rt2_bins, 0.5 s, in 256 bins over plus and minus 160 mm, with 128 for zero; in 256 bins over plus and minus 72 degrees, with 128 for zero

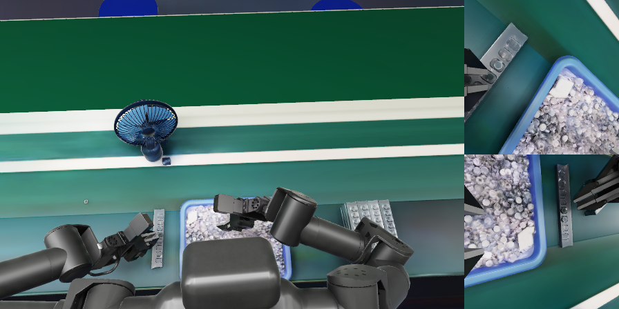R 279 9 88, 7 60 -80, 99 -10 2, 37. L 236 229 50, 31 -44 -85, -82 -57 0, 11. Camera 18 -2 1214, 39 -2 -92, -4 -100 1

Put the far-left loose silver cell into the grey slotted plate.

0 127 123 126 128 128 128 163 124 117 116 128 127 119 243
